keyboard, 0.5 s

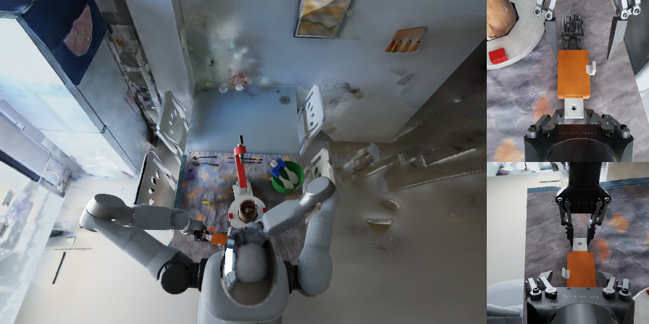R -86 1364 302, -55 83 9, 16 -1 99, 76. L -159 1407 327, 40 91 -6, -16 0 -99, 30. Camera 1425, 2 87 50, 100 -2 0

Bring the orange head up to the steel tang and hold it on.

R> d15 f39 w8 j2 x4 L> x30
